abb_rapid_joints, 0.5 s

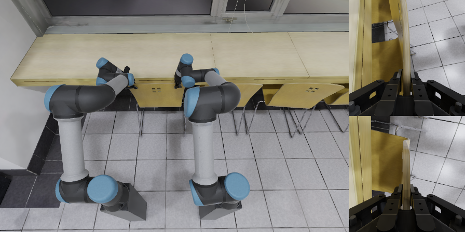R joints -174 -48 79 -130 -78 86, 739 -42 64, 14 23 -96, -97 -15 -18, 11. L joints -183 -45 78 -129 -126 99, 743 253 62, 4 -59 -80, -97 17 -18, 12. Camera -187 -21 1090, 54 0 -84, -2 -100 -1
T_ROB_R: MoveAbsJ [-174.4,-47.7,78.6,-130.3,-77.5,86.4], vmax, fine, tool0;
T_ROB_R: g_MoveTo 10.5;
T_ROB_L: MoveAbsJ [-182.7,-44.5,78.4,-128.6,-126.1,99.2], vmax, fine, tool0;
T_ROB_L: g_MoveTo 11.8;

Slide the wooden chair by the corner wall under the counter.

T_ROB_R: MoveAbsJ [-174.5,-47.6,78.4,-130.2,-77.5,86.3], vmax, fine, tool0;
T_ROB_R: g_MoveTo 50.5;
T_ROB_L: MoveAbsJ [-182.8,-44.3,78.2,-128.5,-126.1,99.1], vmax, fine, tool0;
T_ROB_L: g_MoveTo 51.6;
